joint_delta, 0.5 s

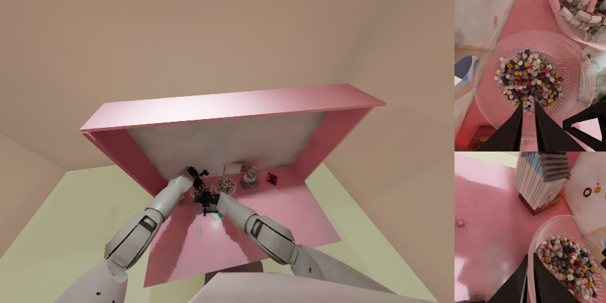R joints -28 9 60 25 15 18 20, 513 273 64, 22 79 -57, 94 -2 33, 7. L joints 26 28 -39 -55 -14 41 49, 609 275 100, 9 -12 -99, -78 -63 0, 16. Torso joints -30. Base. Camera 159 59 1003, 66 0 -75, 0 -100 0

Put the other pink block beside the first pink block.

R500499501503501491504495 L531458489588490481487499
